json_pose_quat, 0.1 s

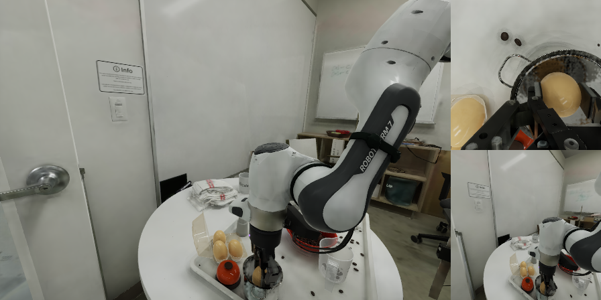R 572 270 53, -1 0 -100, -78 63 0, 43. Camera 411 615 480, 62 -74 -25, -76 -64 2
{"arm": {"position": [0.572, 0.270, 0.053], "rotation": [0.004, 0.430, -0.903, -0.001], "gripper": 0.043}}

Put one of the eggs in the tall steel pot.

{"arm": {"position": [0.573, 0.269, 0.052], "rotation": [0.004, 0.431, -0.902, -0.001], "gripper": 0.058}}
